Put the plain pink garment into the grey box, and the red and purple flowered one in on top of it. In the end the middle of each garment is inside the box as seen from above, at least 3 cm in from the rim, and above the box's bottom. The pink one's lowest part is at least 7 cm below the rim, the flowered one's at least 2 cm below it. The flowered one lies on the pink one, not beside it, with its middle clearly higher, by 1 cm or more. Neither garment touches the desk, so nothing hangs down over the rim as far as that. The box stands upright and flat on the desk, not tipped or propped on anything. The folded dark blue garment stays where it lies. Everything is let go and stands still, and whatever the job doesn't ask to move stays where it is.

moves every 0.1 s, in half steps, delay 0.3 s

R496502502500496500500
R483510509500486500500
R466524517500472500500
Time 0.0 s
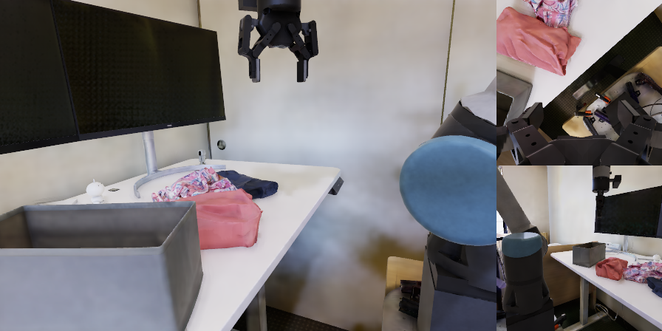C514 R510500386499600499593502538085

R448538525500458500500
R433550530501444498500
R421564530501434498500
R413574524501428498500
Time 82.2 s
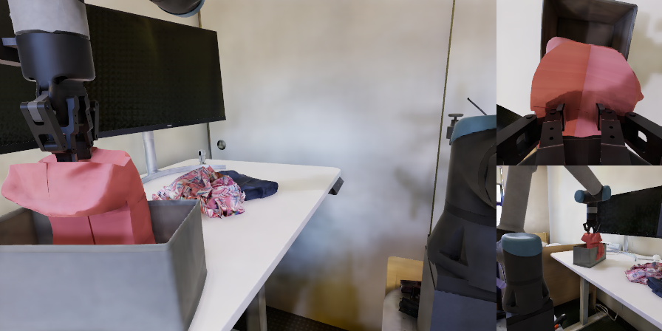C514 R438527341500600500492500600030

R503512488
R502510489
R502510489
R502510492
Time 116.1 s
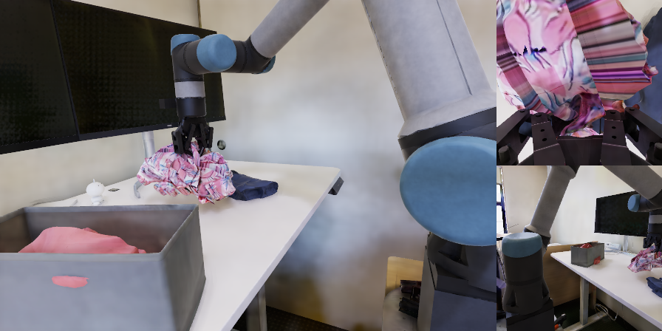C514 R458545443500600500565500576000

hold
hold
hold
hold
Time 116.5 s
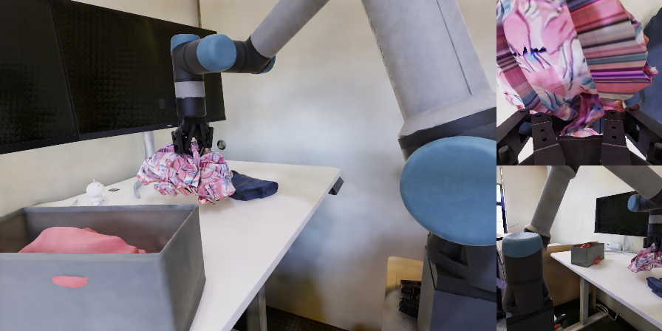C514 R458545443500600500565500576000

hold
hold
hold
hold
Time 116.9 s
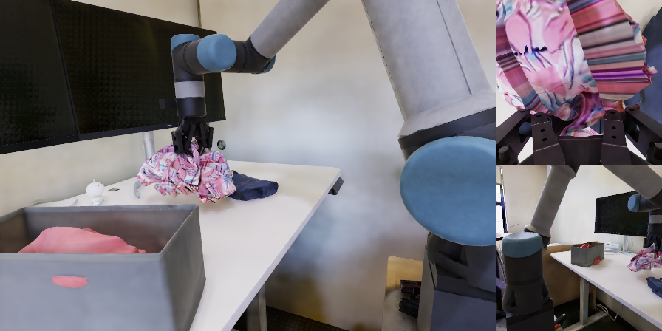C514 R458545443500600500565500576000

hold
hold
hold
hold
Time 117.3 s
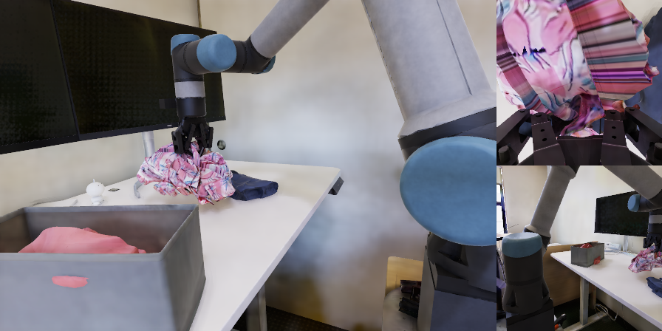C514 R458545443500600500565500576000

hold
hold
hold
hold
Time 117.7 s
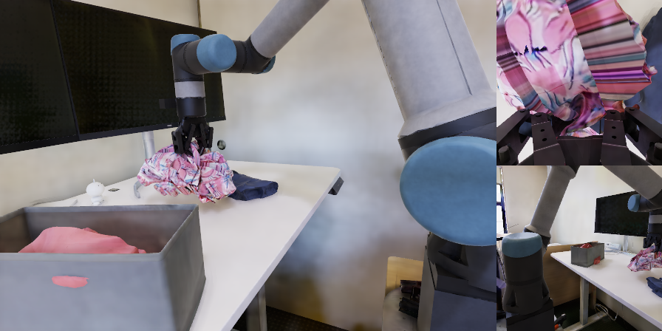C514 R458545443500600500565500576000

hold
hold
hold
hold
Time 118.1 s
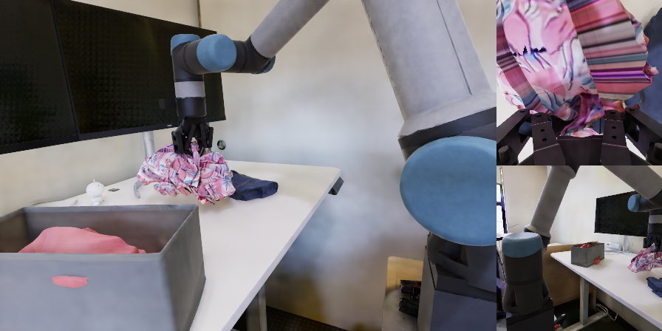C514 R458545443500600500565500576000

hold
hold
hold
hold
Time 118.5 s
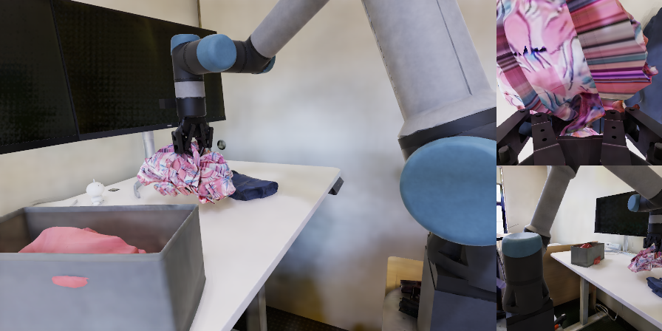C514 R458545443500600500565500576000

hold
hold
hold
hold
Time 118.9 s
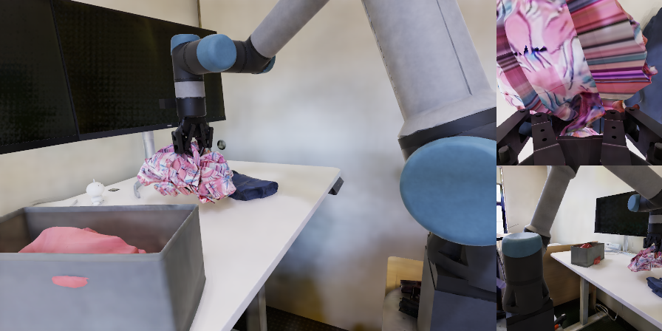C514 R458545443500600500565500576000

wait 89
R498492492
R497484482500498500500
R496478476499496497500
R495476474
R495476474
R495474474500496500500
R495476474
R496480479
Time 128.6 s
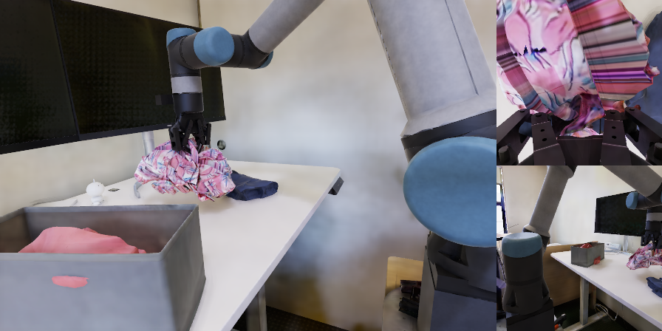C514 R457541439501600499564500577000

R495480478
R494480475500496500500
R493476470
R494478471
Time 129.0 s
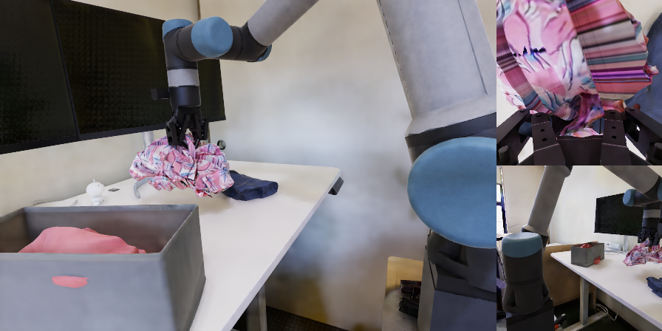C514 R456538435501600499563500578000

R493476473500498500500
R493478473498496499500
R494478471
R496482476
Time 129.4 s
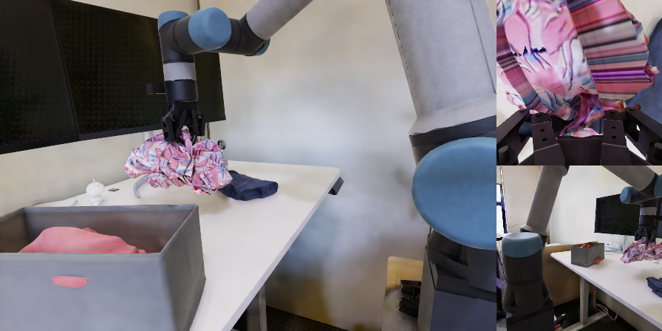C514 R455534430502600499561500579000

R494480475500498500500
R492482474501496498500
R491480469
R490480470500496500500
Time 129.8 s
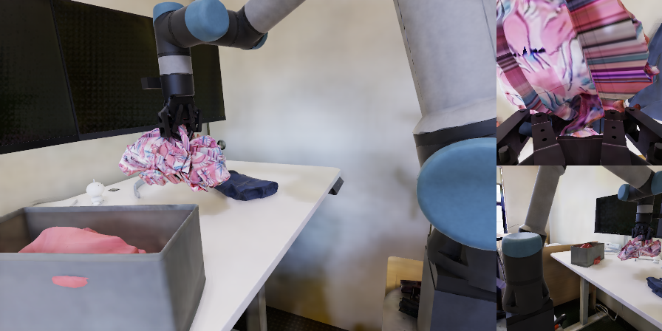C514 R454532426502600498560500580000

R493480470
R493480470500496500500
R493480470
R492484474
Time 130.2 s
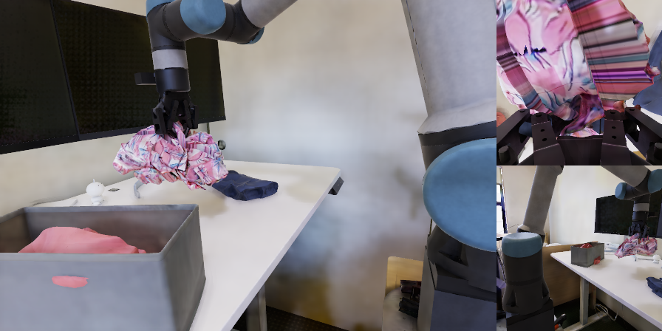C514 R453529421503600498558500581000

R491484476498498499500
R492482474498496499500
R490480470
R491482469500496500500
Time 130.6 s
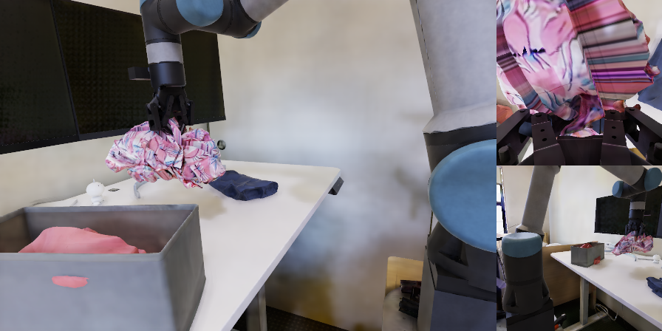C514 R452527416504600498557499582000

R491482469
R491482469500496500500
R491482469
R491484476
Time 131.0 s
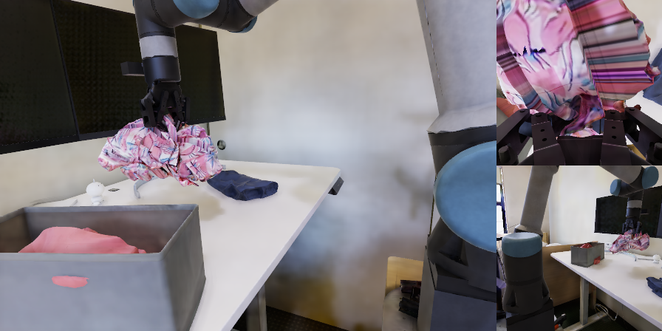C514 R451524411504600497555500583000

R492484474500498500500
R490486473500496500500
R489486468
R489486468500496500500
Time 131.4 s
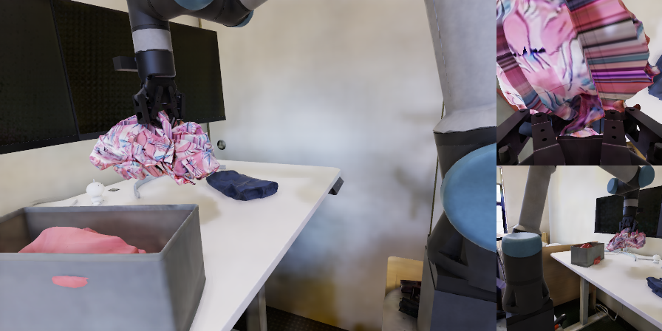C514 R449522407505600497554500584000

R490484466
R490484466500496500500
R491486469
R492488474500496500500
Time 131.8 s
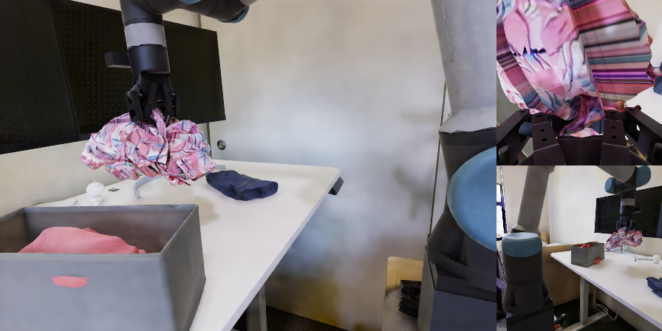C514 R448520401505600497552500585000

R492490474
R491492472498496499500
R490492466
R490494466
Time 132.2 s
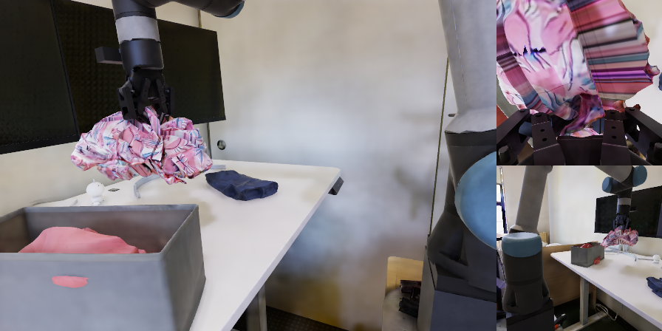C514 R447519396506600497551499586000

R490496466501498498500
R490496466501496498500
R491494464
R493498473
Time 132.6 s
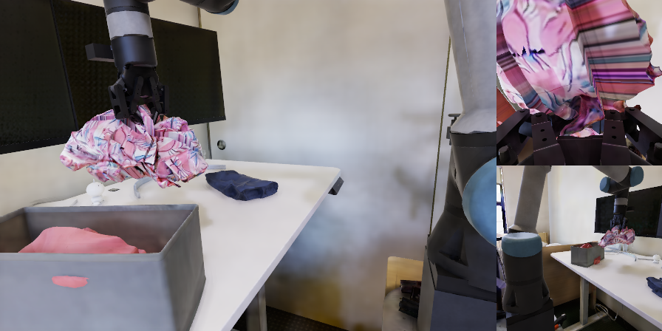C514 R445518390507600497550500587000

R493498473500498500500
R491496472498496499500
R490496466
R490498466
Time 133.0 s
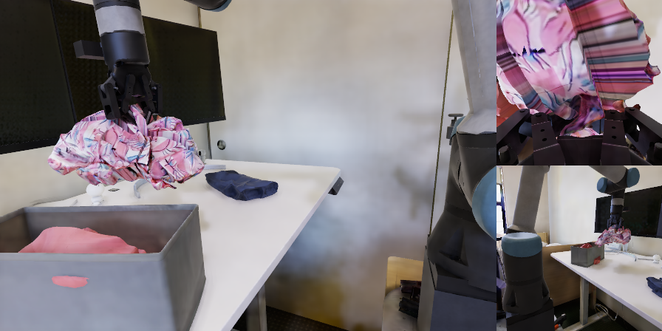C514 R444518385507600497548499588000

R491500464500496500500
R491500464
R493500465
R493500473498498499500
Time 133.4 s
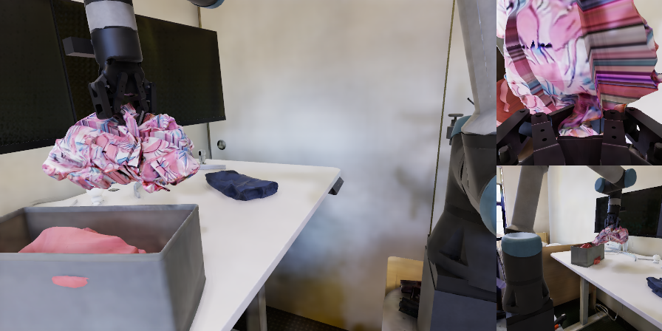C514 R443517379508600497547499588000

R493498473
R491498472498496499500
R490500466
R490500466499496497500
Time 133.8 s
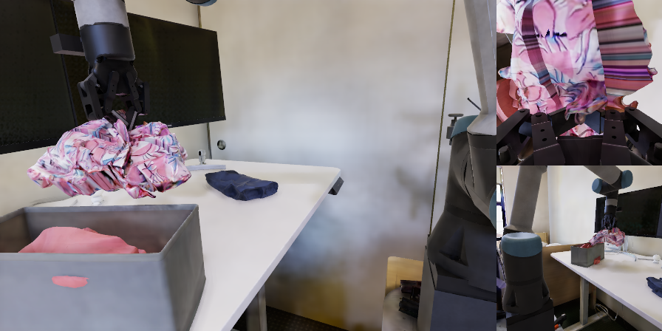C514 R442517374508600496545500589000

R491500464
R493500465499496497500
R493502465
R493502473
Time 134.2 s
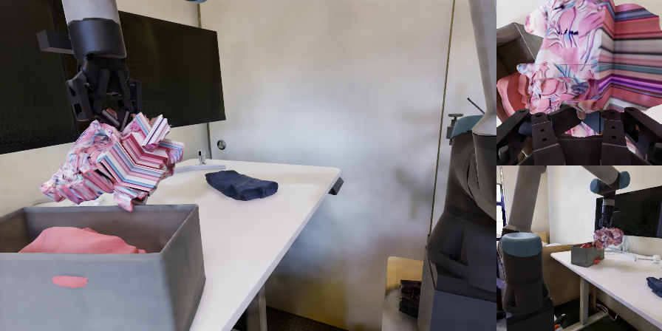C514 R440517368509599496543499590000

R491502472500498500500
R493502470498496499500
R491502464
R492502467498496499500
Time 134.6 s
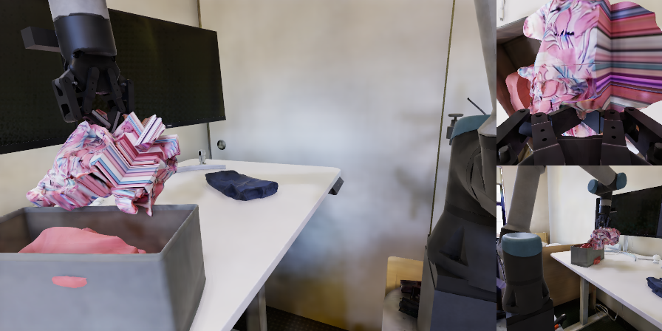C514 R439517363510599496542499591000

R490502466
R492502467499496497500
R491500464
R494502471
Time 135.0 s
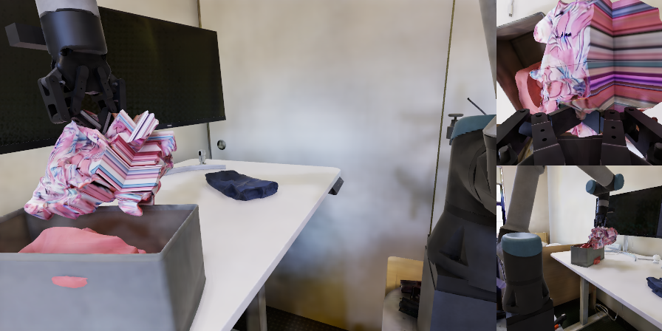C514 R438517358510599496540500592000

R494502471500498500500
R493504470500496500500
R493504465
R493504465498496499500
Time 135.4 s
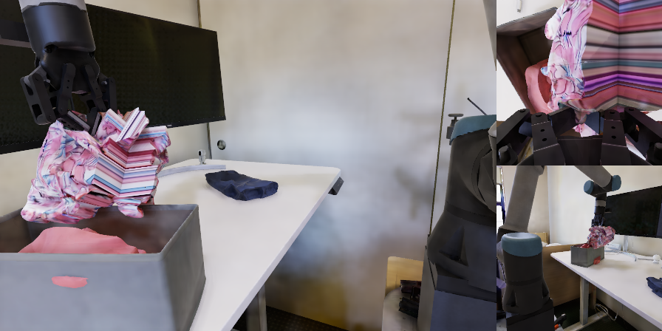C514 R437517352511599496539499592000

R493504465
R491504464499496497500
R493504465
R494504471
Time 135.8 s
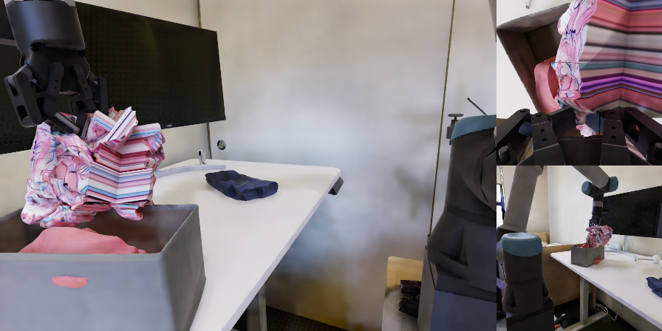C514 R436517347511599496537500593000

R495504474498498499500
R496504476
R496504476
R496504479500498500500
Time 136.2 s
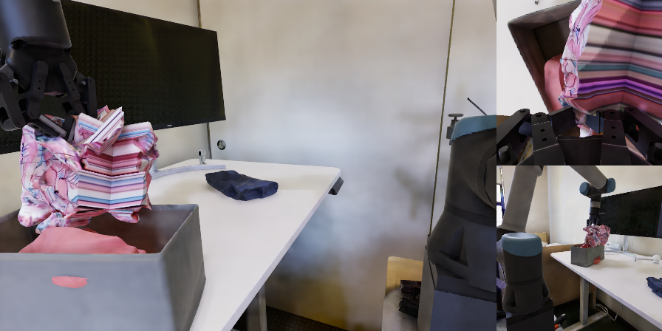C514 R435517341512599496536499593000

R494506480
R495504481498496499500
R496504484
R498504485
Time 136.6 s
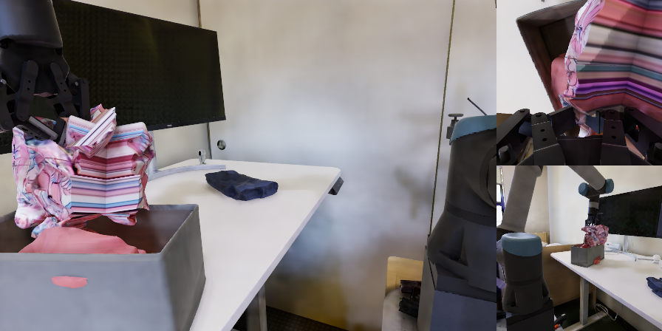C514 R435518338512599496534500594000

R497504486
R497504486
R496504488
R497504489
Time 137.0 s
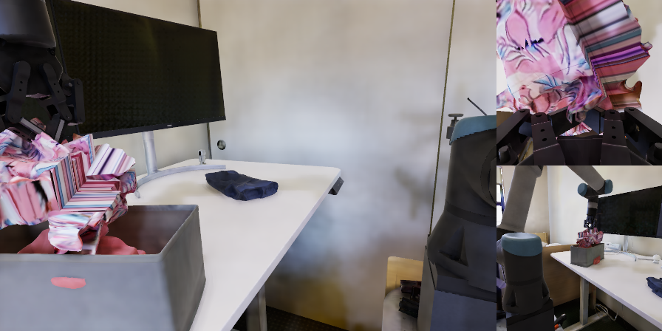C514 R434518335513599495533500594000

R496502491
R496502491501498498500
R496502491
R498504492
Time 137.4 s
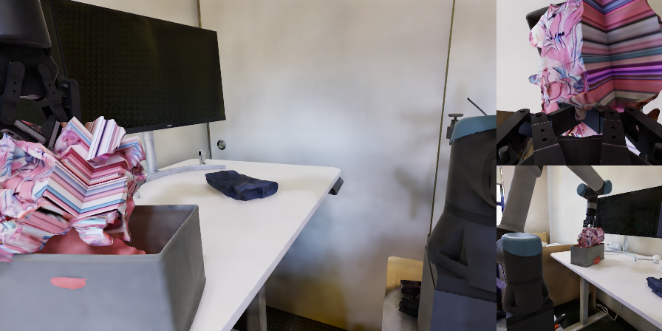C514 R434518334513599495533500594000

R498504492
R498504492
R498504492
R498502492
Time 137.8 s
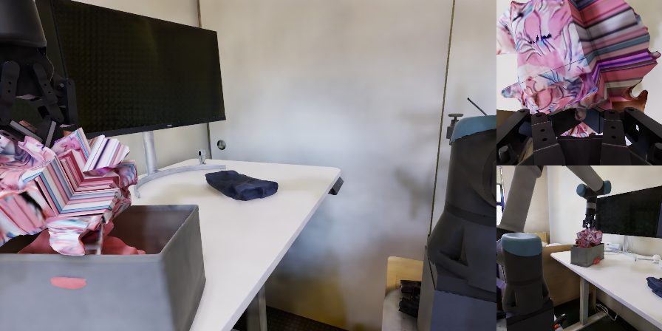C514 R434518333513599496533499595000

R498502492
R498502492
R498504492
R498504492498498499500
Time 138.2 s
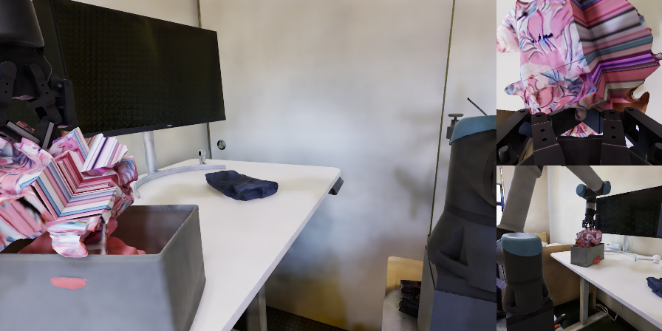C514 R434518332513599496533499595000

R497504493
R498502496
R498502496
hold
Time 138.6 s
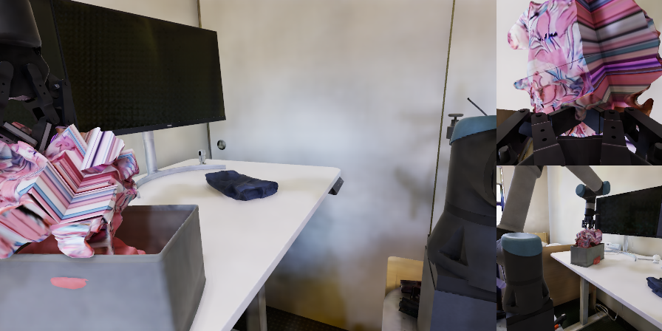C514 R434518331513599496532500595000

hold
hold
hold
hold
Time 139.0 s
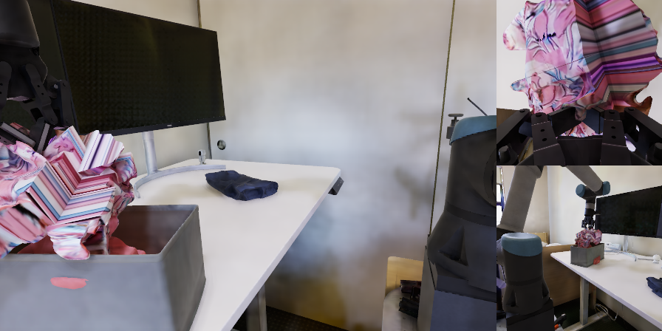C514 R433519331514599496532500595000

hold
hold
hold
hold
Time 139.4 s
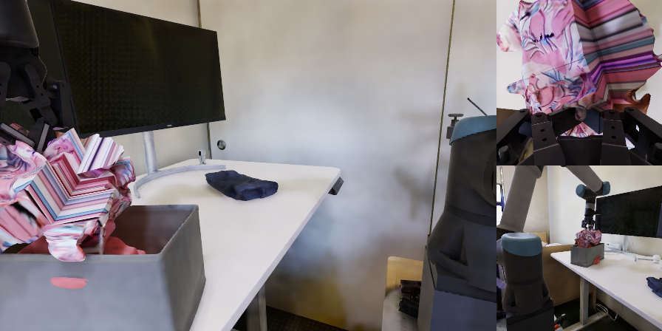C514 R433519330514599495532500595000

hold
hold
hold
hold
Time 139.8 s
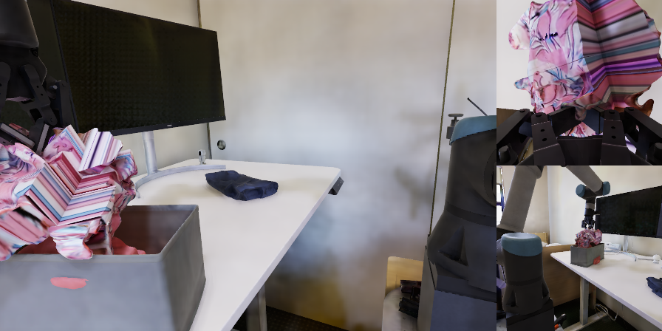C514 R433519330514599495532500595000

hold
hold
hold
hold
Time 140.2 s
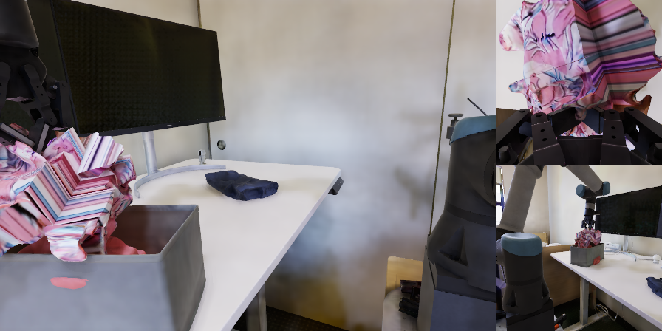C514 R433519330514599495532500595000

hold
hold
hold
hold
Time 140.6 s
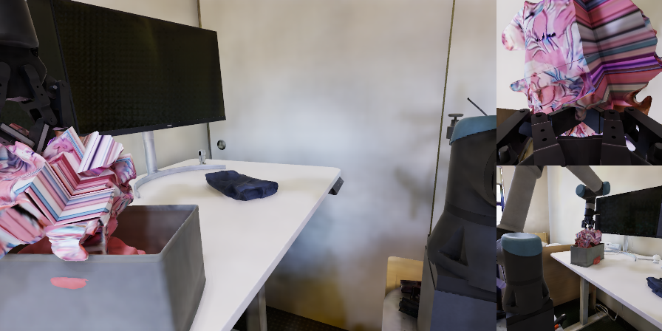C514 R433519330514599495532500595000

hold
hold
hold
hold
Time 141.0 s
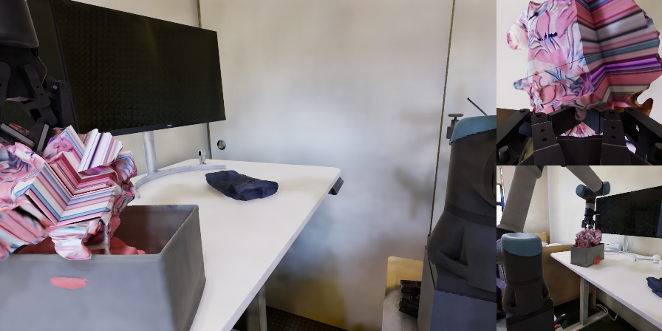C514 R433519330514599495532500595000

hold
hold
hold
hold
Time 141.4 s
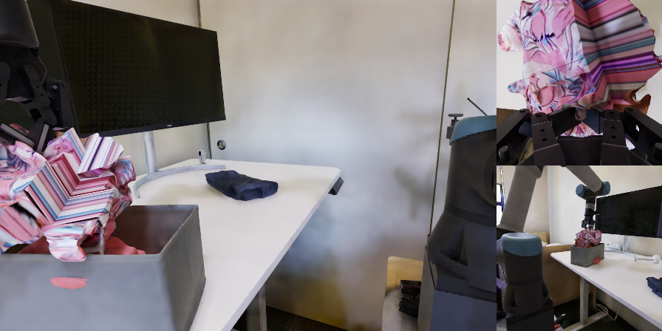C514 R433519330514599495532500595000

hold
hold
hold
hold
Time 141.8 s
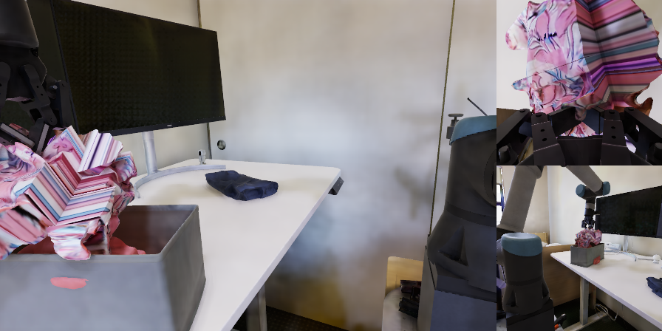C514 R433519330514599495532500595000

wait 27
R500506500
R500510500
R500512500
R502512501
R502512501
R502512501
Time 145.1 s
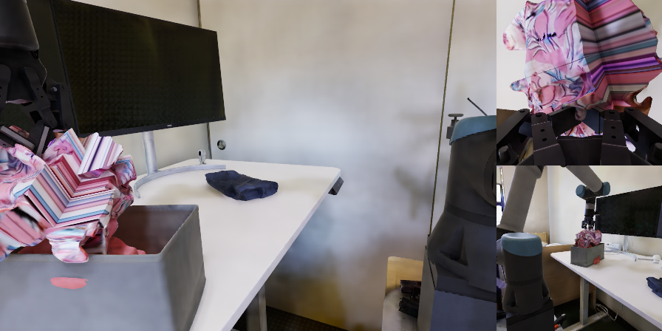C514 R433520330514599495532500595000

R502510501
R502510501
R502510501
R502510501
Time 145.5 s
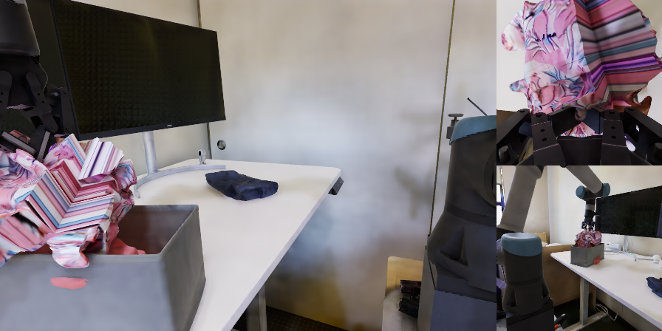C514 R433521330513599495532500595000

R502510501
R502510501
R502510501
R502510501
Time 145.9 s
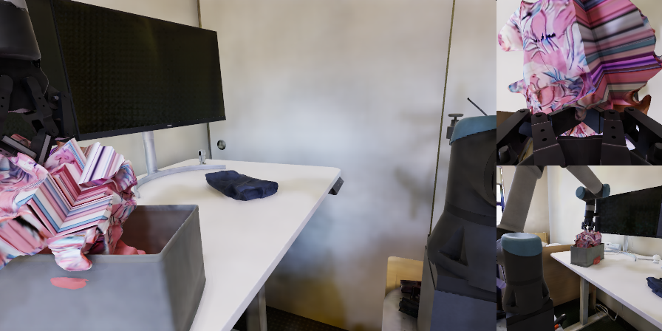C514 R433522330513599495532500595000

R502510501
R502510501
R502510501
R502510501
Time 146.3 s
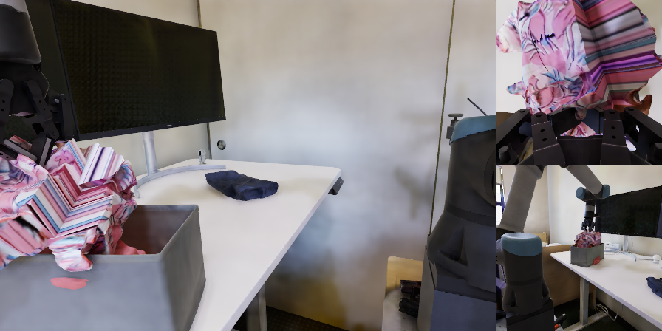C514 R433523330513599495532500595000

R502510501
R502508501
R502506501
R502504501
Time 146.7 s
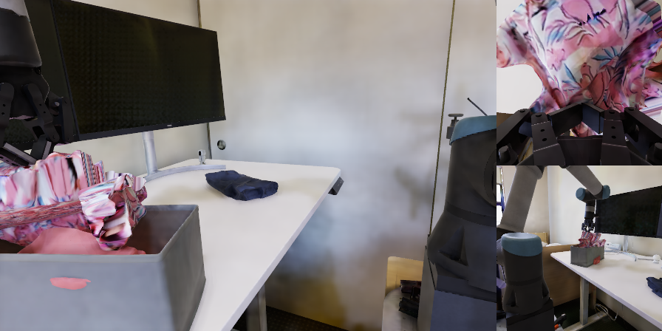C514 R433524330513599496532500595000

R502504501
R502504501
hold
hold
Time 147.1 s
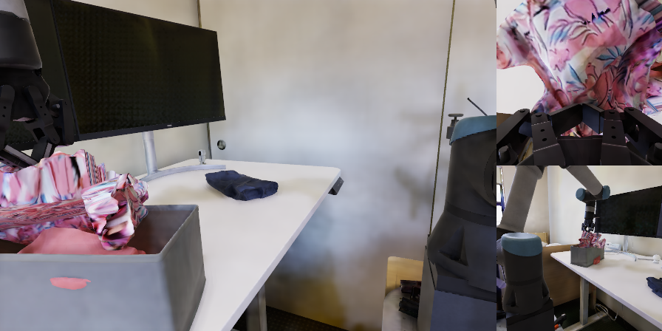C514 R433524330514599495532500595000

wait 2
R502502501
R502504501
R501504503
R499504502
R499504502
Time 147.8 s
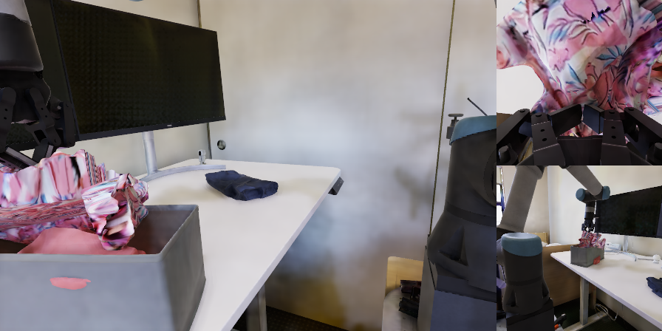C514 R434525330514599495532500595000

R499506502
R499506502
R501506503
R502506501
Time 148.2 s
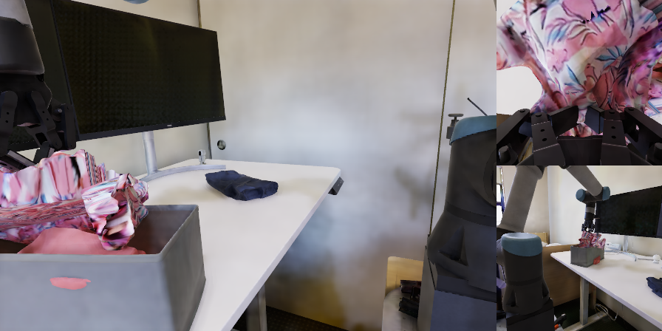C514 R433526331514599495532500595000

R502504501
hold
hold
hold
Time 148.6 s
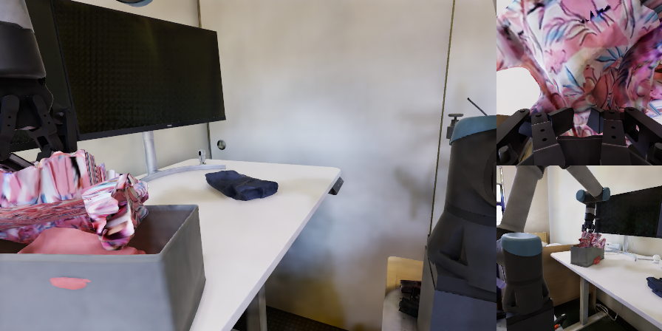C514 R433527331514599495532500595000

hold
R499502502
R499504502
R501504503
R501504503
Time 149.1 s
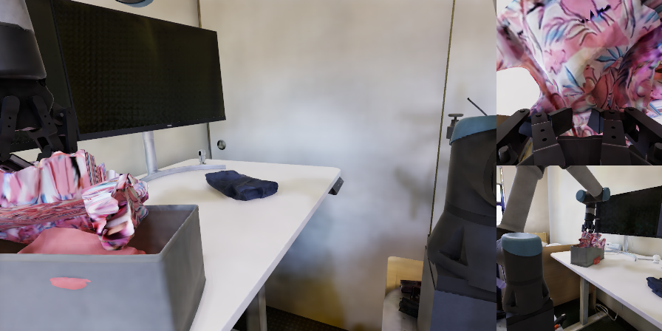C514 R433527331514599495532500595000

R501506503
R500506504
R501506503
R500506504
